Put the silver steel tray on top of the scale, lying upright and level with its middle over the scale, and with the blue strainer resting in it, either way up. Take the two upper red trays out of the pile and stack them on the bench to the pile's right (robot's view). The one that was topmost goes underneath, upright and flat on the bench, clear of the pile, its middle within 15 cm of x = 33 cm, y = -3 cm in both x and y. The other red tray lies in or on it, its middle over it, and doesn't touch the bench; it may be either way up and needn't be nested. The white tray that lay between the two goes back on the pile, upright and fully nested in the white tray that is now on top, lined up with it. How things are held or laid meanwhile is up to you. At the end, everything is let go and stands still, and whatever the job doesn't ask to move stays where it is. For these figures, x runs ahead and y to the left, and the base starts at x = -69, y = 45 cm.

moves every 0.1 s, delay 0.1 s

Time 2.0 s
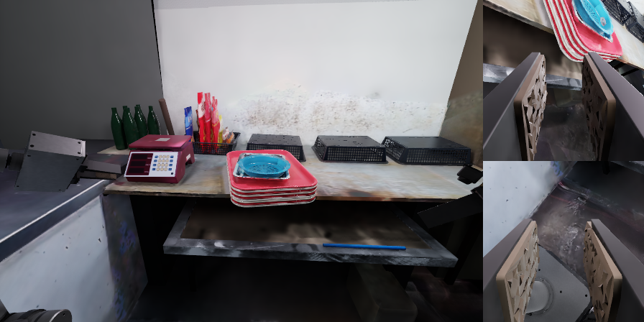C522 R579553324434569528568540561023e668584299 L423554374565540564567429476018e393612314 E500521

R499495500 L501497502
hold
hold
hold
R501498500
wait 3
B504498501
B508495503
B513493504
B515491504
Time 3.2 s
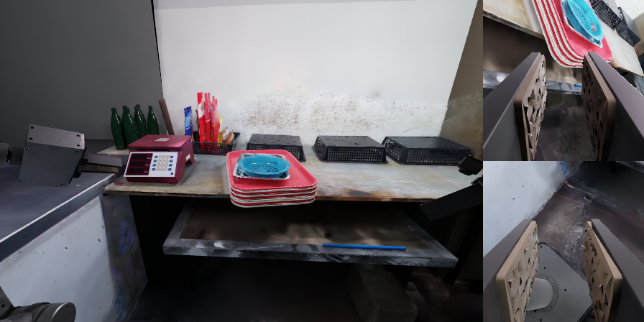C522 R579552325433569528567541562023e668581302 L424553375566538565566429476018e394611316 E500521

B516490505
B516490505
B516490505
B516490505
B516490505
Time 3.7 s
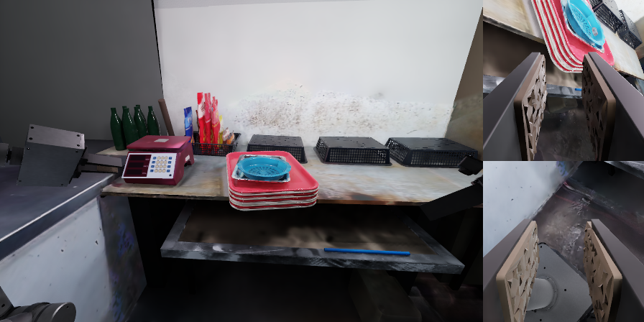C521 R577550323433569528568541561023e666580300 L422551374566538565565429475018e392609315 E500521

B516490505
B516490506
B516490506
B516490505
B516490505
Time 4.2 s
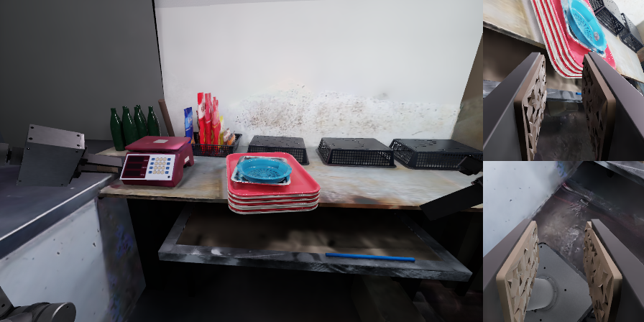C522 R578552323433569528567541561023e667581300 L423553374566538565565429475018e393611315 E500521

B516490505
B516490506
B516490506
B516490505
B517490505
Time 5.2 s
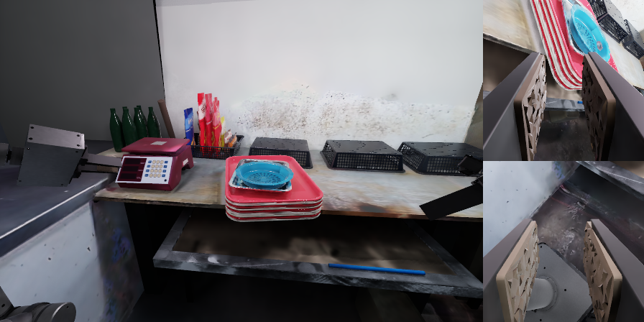C521 R578552323433569528568541561023e667581299 L423553374566538564565429475018e393611315 E500521

B516490506
B516490505
B516490505
B516490505
B516490506
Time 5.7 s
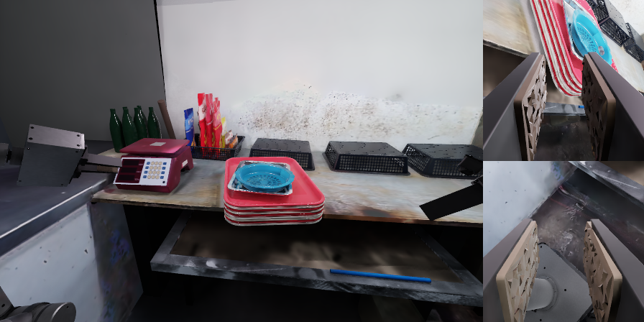C521 R577553325433569528567541562023e666582302 L422554375566538565565429476018e392612316 E500521

B516490506
B516490505
B516490505
B516490505
B516490505
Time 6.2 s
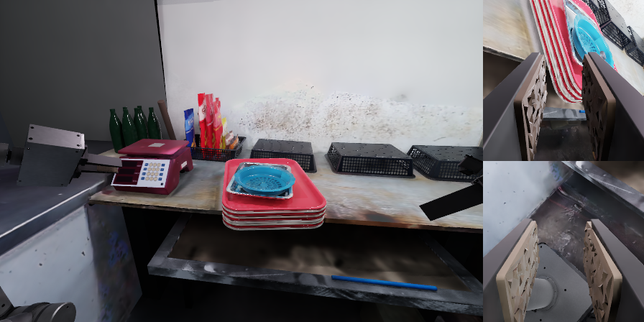C522 R575551320433569528568541561023e664580296 L420552370566538565565429475018e390610312 E500521

B516490505
B516490506
B516490506
B516490505
B516490505
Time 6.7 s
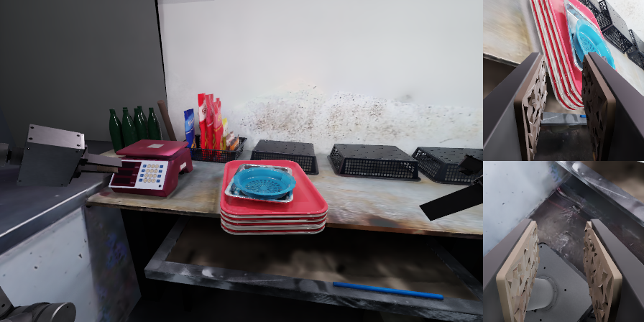C521 R577551321433569528568541561023e667581298 L423552372566538565565429475018e393611313 E500521

B516490505
B516490505
B516490506
B516490506
B516490505
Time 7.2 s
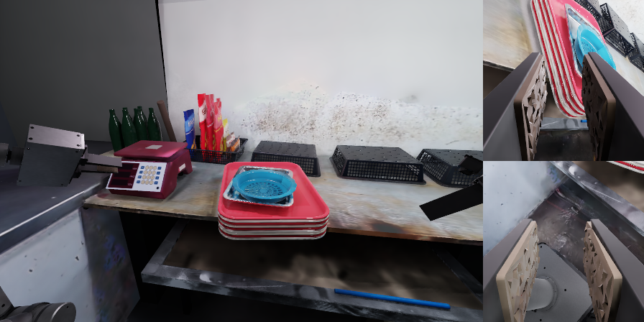C521 R576551325433569528567541562023e665581302 L421553375566538565566429476018e391611316 E500521

B516490505
B516490505
B516490505
B516490505
B516490506
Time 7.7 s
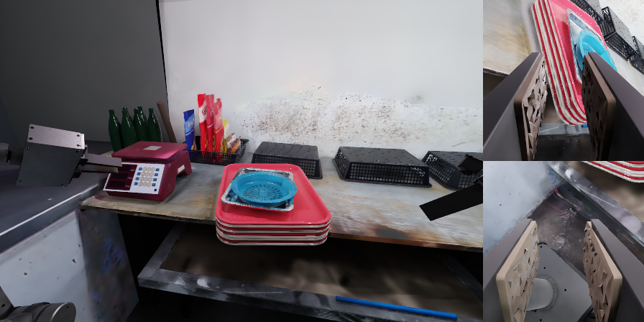C521 R574551327433569528568541561023e663580303 L420552377566538564565429475018e390610319 E500521

B516490506
B516490505
B516490505
B516490505
B516490505
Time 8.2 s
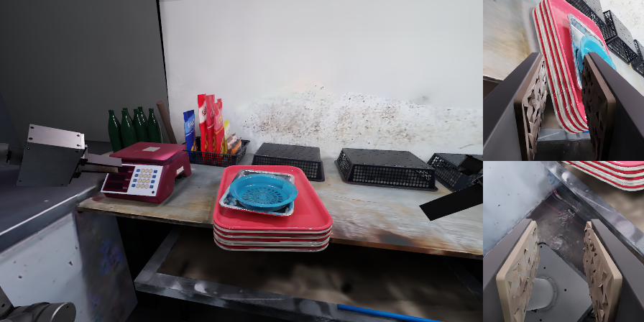C521 R580549320433569528568541561023e669579296 L426551371566538564565429475018e395609312 E500521

B516491505
B516491506
B516490506
B516490505
B516490505
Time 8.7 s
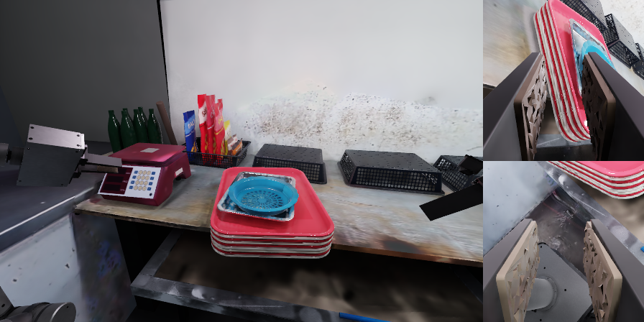C521 R574551323433569528567541562023e663580300 L419552373566538565565429475018e389610315 E500521

B516490505
B516490505
B516490505
B516490506
B516490506
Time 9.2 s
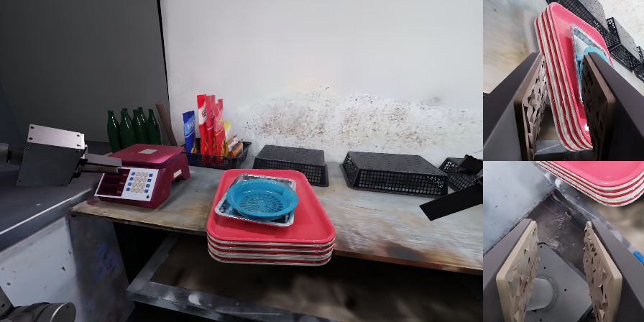C521 R577552325433569527567541562023e666582302 L421553374566538565566429476018e392612315 E500521

B516490505
B515490505
B515490505
B515490505
B516490506
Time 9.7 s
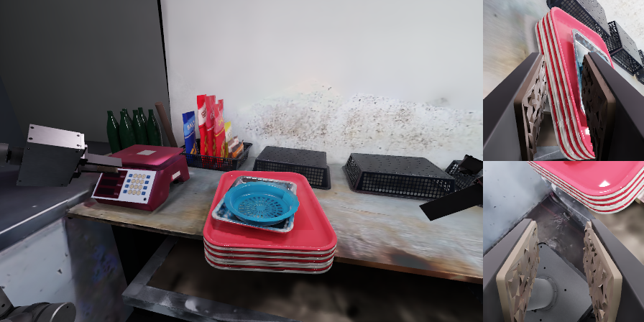C521 R576547319433569528568541561023e665576295 L422548371567538564565429475018e391606312 E500521

B516490506
B516490506
B516490505
B516490505
B516490505
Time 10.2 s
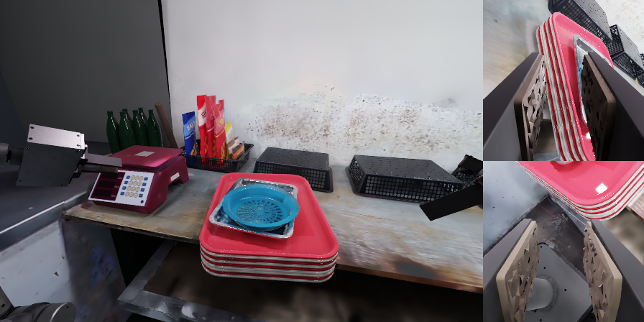C521 R576550325433569528567541561023e665580301 L421552375566538565565429475018e391610316 E500521

B516490505
B516490505
B516490506
B516490505
B516490505
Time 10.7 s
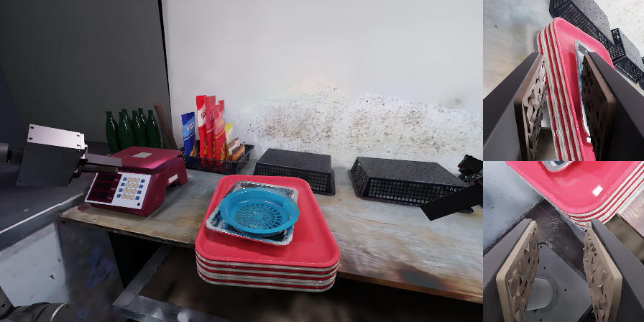C521 R575547322433569528567541562023e664577299 L420549373566538565565429475018e390607314 E500521

B516490505
B516490506
B516490506
B516490505
B516490505
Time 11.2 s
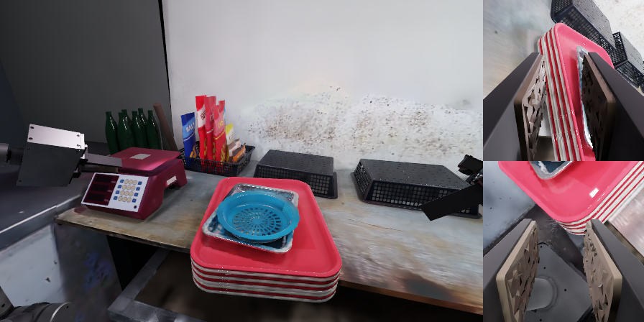C521 R575551327433569528568541561023e664581303 L420553378566538564565429475018e390611320 E500521

B516490505
B516490505
B516490505
B515490506
B515490506
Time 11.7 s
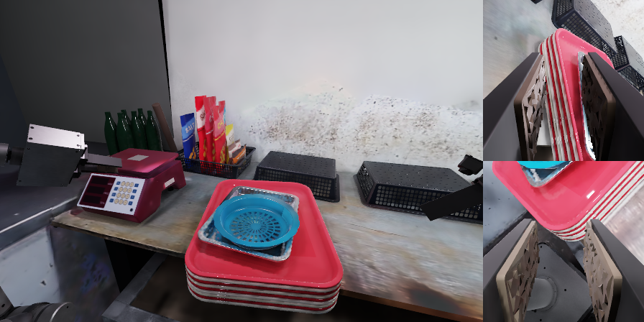C521 R576552324433569528567541562023e666582301 L422553374566538565565429475018e392612315 E500521

B515490506
B516490505
B516490505
B516490505
B516490505
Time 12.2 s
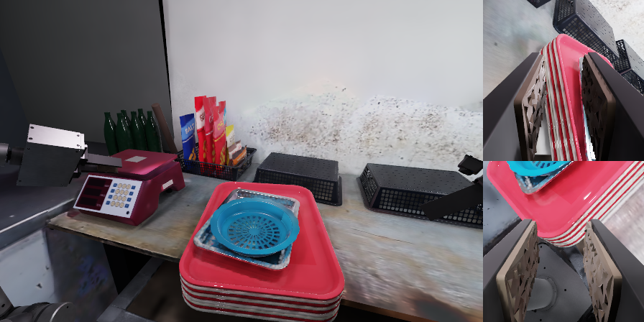C522 R576552322433569529569541560023e665581297 L422553375567538563565429474018e391611317 E500521

B516490505
B516490505
B516490506
B516490506
B516490506
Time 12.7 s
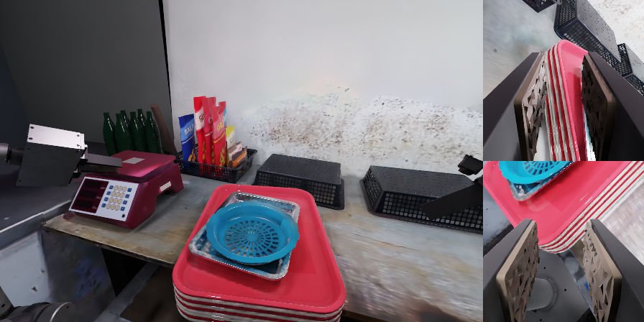C522 R579556321433569527567541562023e668585298 L423557371566538565566429476018e394615312 E500521

B516490505
B516490505
B511492504
B507495502
hold
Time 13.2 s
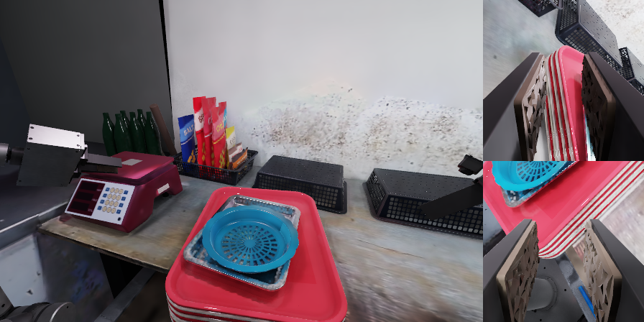C521 R575550320433569528568541561023e664580296 L421551372566538564565429475018e390610313 E499523

hold
hold
E445581
E445581
E481534
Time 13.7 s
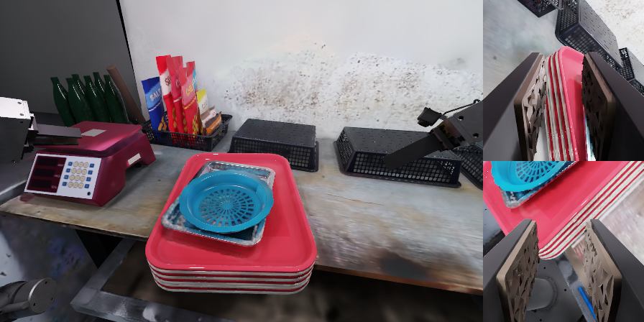C531 R563550329430569519559541569023e655580317 L403551359557538572568429484018e381610297 E492531

E499505
hold
hold
L504501502499501501500e499498501
L516502507497506502500e497495505
L532504513496512504500e495490508
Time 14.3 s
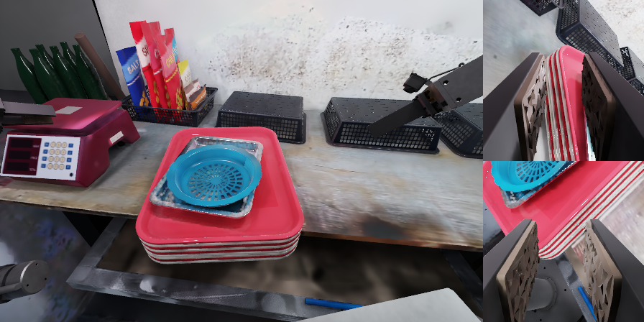C537 R559547334429569515555541573023e651576328 L401549356555541573569429487018e379605292 E489537

L545506518494517506500e494486512
L554511519491520506500e492482515
L559517517489522506500e491479516
L559523514487522507500e491476517
L555527511485521507500e491473518
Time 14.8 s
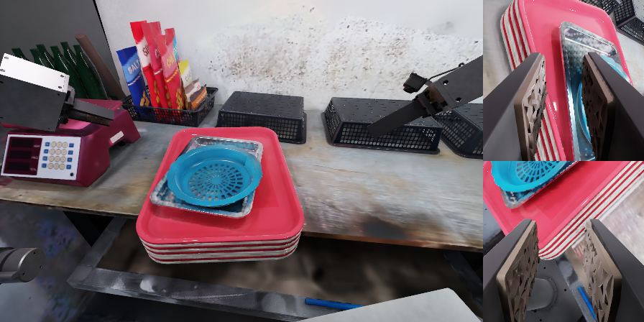C537 R560547334429569515555541573023e651576328 L430557364571559539569433474018e375596299 E489537

L548530508483519505500e491472517
L540531507482515504500e492473515
L530531506482511504500e493473514
L521528506484508503500e494475512
L513524507485505502500e495478510
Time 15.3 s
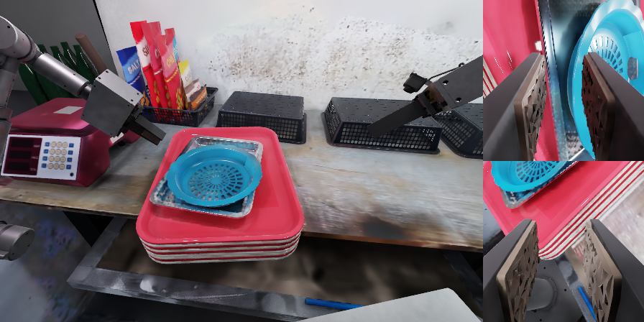C537 R560547334429569515555541573023e651576328 L450574368571570498568430478018e372582307 E489537

L508519508488502501500e496481508
L504513507492500500500e496487505
L501507504495500500500e498492503
L500502501e500496502
hold
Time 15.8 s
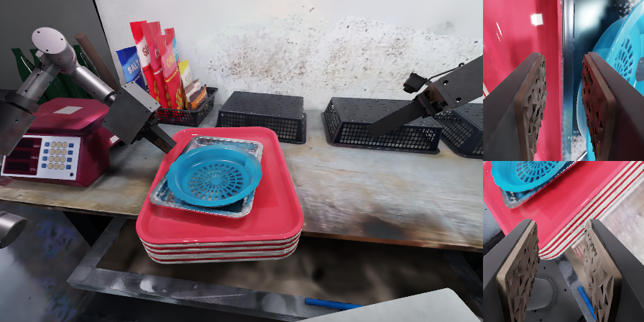C537 R560547334429569515555541573023e651576328 L452580370571570487568428487018e370576310 E489537

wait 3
L503503500
L506504499
L506504499
L505504500
L505504499
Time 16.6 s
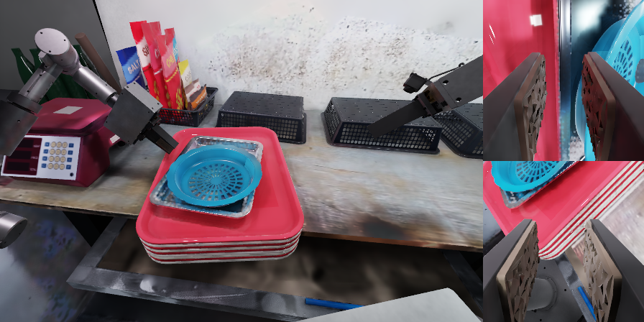C537 R560547334429569515555541573023e651576328 L454581371571570487568428486018e371576310 E489537

L505504499
L504504499
L503503499
L503503500
L503503500
